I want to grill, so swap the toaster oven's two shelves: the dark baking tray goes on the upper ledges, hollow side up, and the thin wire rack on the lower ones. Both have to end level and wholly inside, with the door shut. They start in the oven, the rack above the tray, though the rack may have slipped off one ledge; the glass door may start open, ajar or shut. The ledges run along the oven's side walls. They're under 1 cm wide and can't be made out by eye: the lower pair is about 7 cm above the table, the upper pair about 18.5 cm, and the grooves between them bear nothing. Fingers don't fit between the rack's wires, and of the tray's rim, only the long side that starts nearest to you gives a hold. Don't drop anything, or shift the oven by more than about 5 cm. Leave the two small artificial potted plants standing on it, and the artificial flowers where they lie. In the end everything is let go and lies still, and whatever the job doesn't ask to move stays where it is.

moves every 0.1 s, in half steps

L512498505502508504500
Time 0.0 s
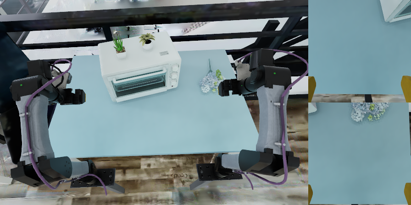C558 R582646359496589546600501507093 L406649354498589545600501502093

L524498509506518508500
L541496516509532513492
L551494523513540519492
L557488523517546521491
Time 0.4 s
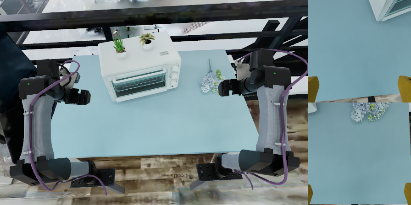C558 R582646359496589546600501507093 L412651356502589545599503490086

L557482523521548523495
L555478523523548525492
L553476523523548525494
L553476525523550525492
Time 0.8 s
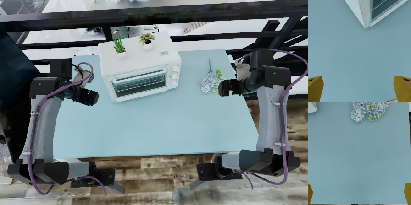C558 R582646359496589546600501507093 L424650360506586550592515464075

L553478525523550525495
L555480525523550525493
L557482525523550525495
L557482527523550523492
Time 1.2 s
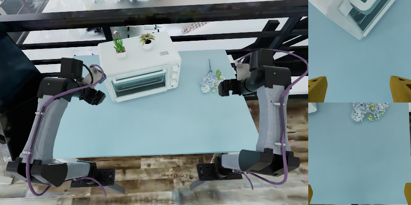C558 R582646359496589546600501507093 L433648363511583555578527443066

L556484529523550523495
L556486531521550523492
L558490533519550525495
L558492535519548525493
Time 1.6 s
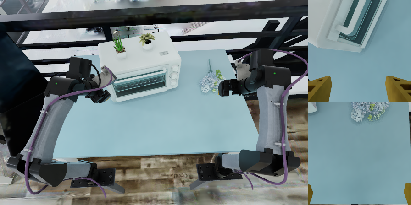C558 R582646359496589546600501507093 L442648366517580557558538428057

L558488535519548523495
L560482537521546521492
L564478542523546519495
L571480548523542515494
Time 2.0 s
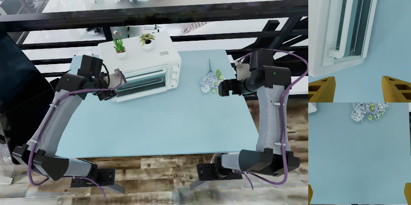C558 R582646359496589546600501507093 L451650370522580556537546419048

L575484552521538513500
L577492558519528511500
L577496562518520507500
L571498562516514505500
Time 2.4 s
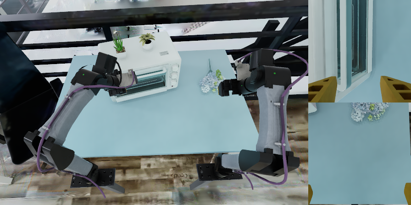C558 R582646359496589546600501507093 L463653376526579555522550416045

L547490549516508501500
L540486544514504499500
L534484540514502499500
L538486540512502499500
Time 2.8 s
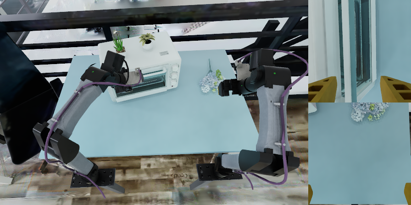C558 R582646359496589546600501507093 L469655382527579556519553417045

L538492536510500499500
L532490532510500499500
L527486528510498497500
L523482527510498495500
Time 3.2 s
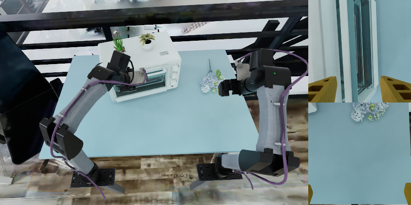C558 R582646359496589546600501507093 L472658384526579556517553417045

L523482527508498494500
L525484527508498494500
L527486526508498496500
L521486519508498496500
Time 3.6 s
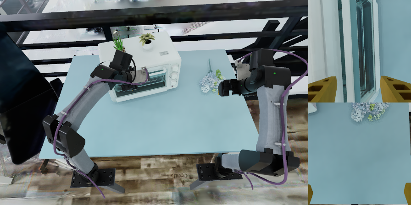C558 R582646359496589546600501507093 L474658386527578556517554417045

L517482517508496494500
L511480515508496494500
L509480515506496494500
L511482513506498496500
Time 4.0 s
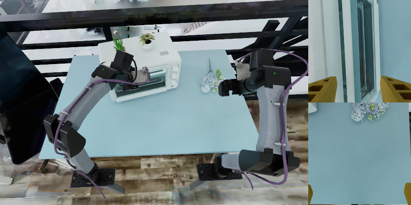C558 R582646359496589546600501507093 L475658387527578557517554418045

L511482513506498496500
L509486511506498496500
L506492506
L502496504
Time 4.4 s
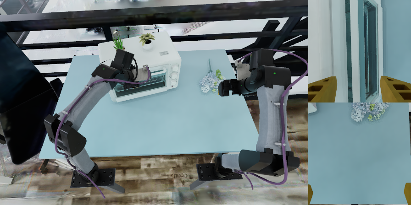C558 R582646359496589546600501507093 L476656388527576559519556419045

hold
hold
hold
L501512512
L501524522
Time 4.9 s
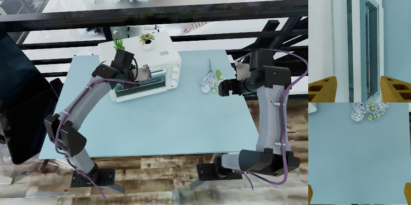C558 R582646359496589546600501507093 L476656389528575560519556420045

L498538532
L496546534
L495552526
L489558517
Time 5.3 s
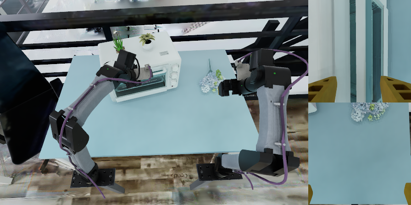C558 R582646359496589546600501507093 L478661393528574561520557421045

L487564509
L490562507
L494554496502502502500
L497544482506504502500
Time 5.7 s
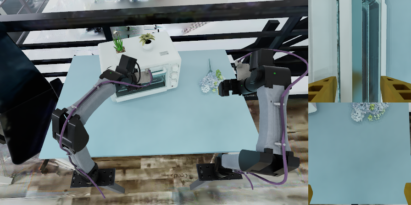C558 R582646359496589546600501507093 L477669394527575561521557420045

L502538456514504505500
L508518432522504505500
L511522406526504509500
L514532399525504511500
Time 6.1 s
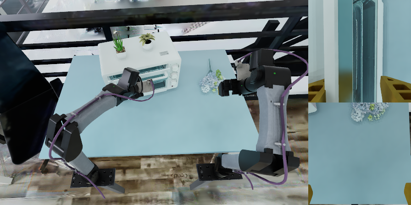C558 R582646359496589546600501507093 L479674387525568569519567428045

L509528418522502509500
L506534426524502507500
L506538428526500507500
L506538432524502507500
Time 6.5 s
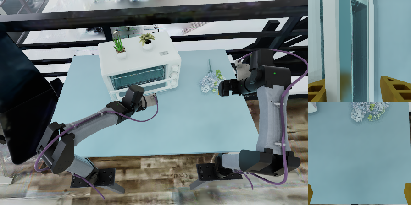C558 R582646359496589546600501507093 L482681376522559577515576437045

L504544436524500507500
L503548440528500508500
L501544446526500505500
L501550448526502507500
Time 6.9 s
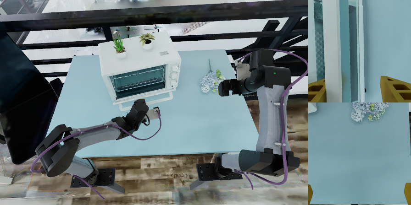C558 R582646359496589546600501507093 L484689367521551584512583446045

L501550454530500508500
L498544464526500507500
L498550468521502511500
L495544474522502509500
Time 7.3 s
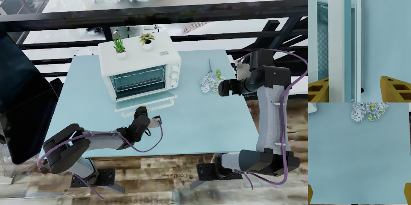C558 R582646359496589546600501507093 L486695362520540590512590458045

L496528470516502509500
L498516466508504508500
L500484456500502506493
L499466446494502506493
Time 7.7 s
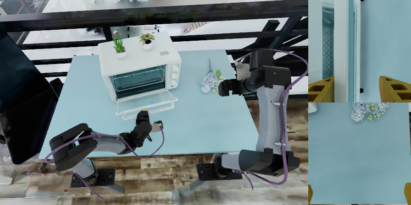C558 R582646359496589546600501507093 L488697357521536591510592461040

L495450446488500503491
L493440454484498501495
L479438487478494501486
L470444506472494502488
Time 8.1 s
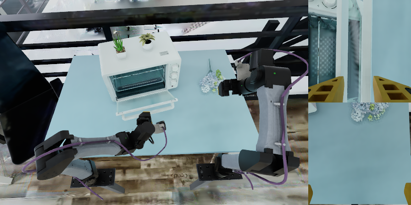C558 R582646359496589546600501507093 L491685352524540588513589456026

L463446522464498504481
L460444532458500502487
L462458530456502502484
L467476524458506500490
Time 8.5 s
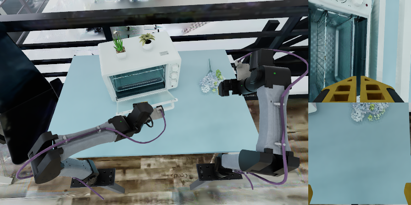C558 R582646359496589546600501507093 L489674360522550584518582446000

L467516522460508502500
L468546526460508502500
L477568521466508502500
L487576513470510502500
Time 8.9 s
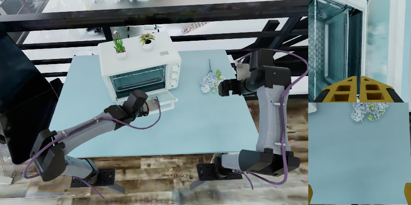C558 R582646359496589546600501507093 L484676368523563575520572433000

L499576486478510501500
L504580468486508501500
L505590452490506501500
L503602446492504502500
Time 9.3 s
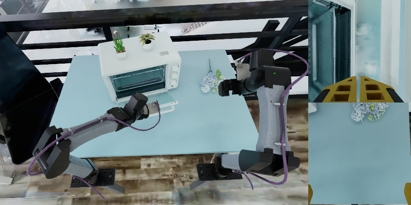C558 R582646359496589546600501507093 L484684367525565571519569430000

L503600444492504504500
L501600452492502504500
L498602458494500502500
L496600464494500502500
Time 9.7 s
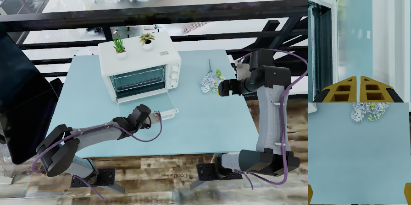C558 R582646359496589546600501507093 L487698359526567570517568429000

L494592470
L491580475
L489576477
L489556481
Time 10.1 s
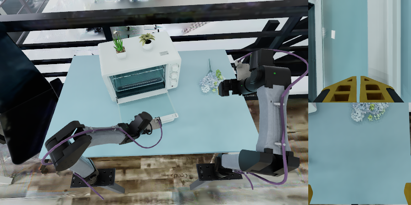C558 R582646359496589546600501507093 L487708357527566570518568429000

L487540483
L483516487498500506514
L479502489500500508507
L476478497507500512507
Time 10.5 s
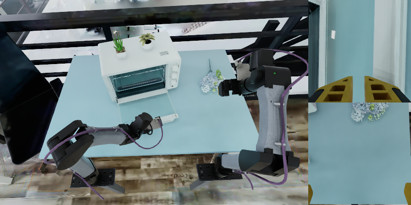C558 R582646359496589546600501507093 L488708358526564572520570431008

L476458501511502515500
L479434517523500515508
L482416529533498518506
L488408543541496518509
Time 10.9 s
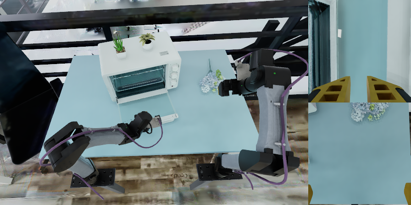C558 R582646359496589546600501507093 L486702361522559577516576437016

L489404549549496521506
L491398556553494519510
L493396560557494519507
L494394564559492517510
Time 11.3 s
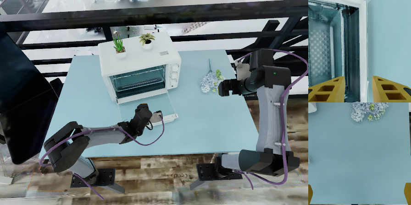C558 R582646359496589546600501507093 L487690368518542589510589456028

L494400566559490519507
L492404566557490521510
L488402567559488519507
L485418549545490515500
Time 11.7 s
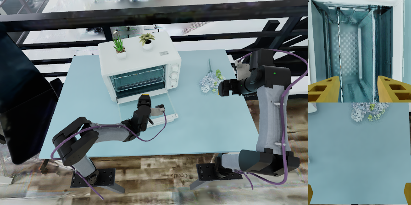C558 R582646359496589546600501507093 L488681377513520597503598480039

L486440529530492508500
L487456513518496505500
L487470509512496503500
L488480507508496502500
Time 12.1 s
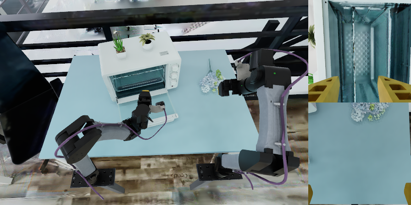C558 R582646359496589546600501507093 L488676379512512599501599488039

L486484507506496502500
L488490505
L492494504
L496496500
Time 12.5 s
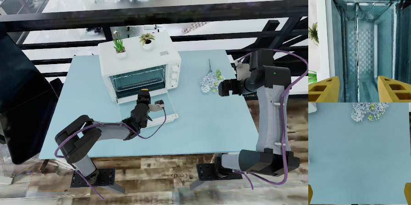C558 R582646359496589546600501507093 L487674380510509599500600490039

hold
hold
hold
L495500514
L490500532502500500500
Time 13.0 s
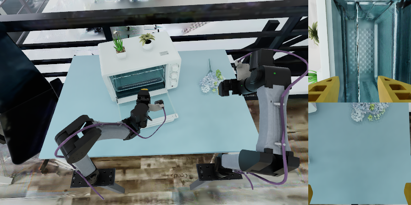C558 R582646359496589546600501507093 L486674381509509599500600491039

L485500557504500502500
L490502578506504502500
L503510562504508504500
L507512562504510504500
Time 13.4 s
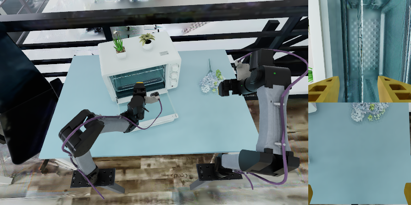C558 R582646359496589546600501507093 L480674392504507600500600493039

L508510565506512504500
L510506565506512502500
L502510568506512502500
L506510564504512502500
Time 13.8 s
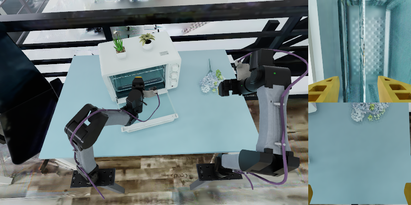C558 R582646359496589546600501507093 L477674402504504600499600496039

L511510559504512502500
L511512551502512502500
L514514541500512502500
L514516539500512502500
